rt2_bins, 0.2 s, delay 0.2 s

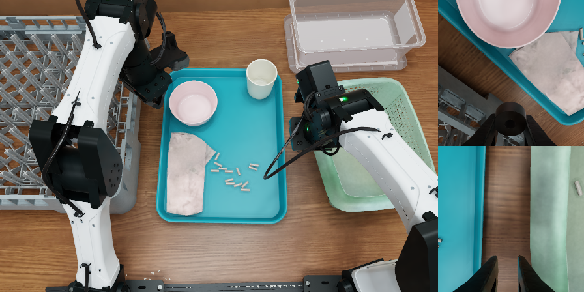R 310 -169 117, 22 -1 -98, 4 -100 1, 15. L 393 157 158, -12 -11 -99, -70 -70 16, 21. Camera 9 19 868, 36 1 -93, -2 -100 -1

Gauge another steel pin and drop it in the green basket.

0 114 163 105 126 145 147 214 128 128 128 128 128 128 255
